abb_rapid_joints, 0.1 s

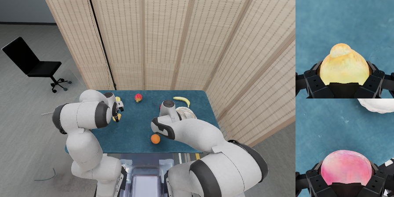R joints 14 -21 7 -162 4 141 5, 334 -123 165, 0 0 -100, -52 -85 0, 75. L joints -1 10 7 -146 -3 156 27, 455 298 71, 0 0 -100, -90 -44 0, 74. Camera -114 -16 1083, 63 3 -78, 6 -100 1
T_ROB_R: MoveAbsJ [14.5,-20.7,7.3,-161.9,3.6,141.4,5.0], vmax, fine, tool0;
T_ROB_R: g_MoveTo 74.6;
T_ROB_L: MoveAbsJ [-1.3,9.8,7.1,-145.8,-3.0,155.6,26.8], vmax, fine, tool0;
T_ROB_L: g_MoveTo 74.2;

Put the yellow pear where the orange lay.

T_ROB_R: MoveAbsJ [17.2,-16.3,8.9,-159.0,4.0,142.4,3.0], vmax, fine, tool0;
T_ROB_R: g_MoveTo 35.2;
T_ROB_L: MoveAbsJ [-0.4,16.2,7.0,-141.8,-5.2,157.8,25.9], vmax, fine, tool0;
T_ROB_L: g_MoveTo 34.5;
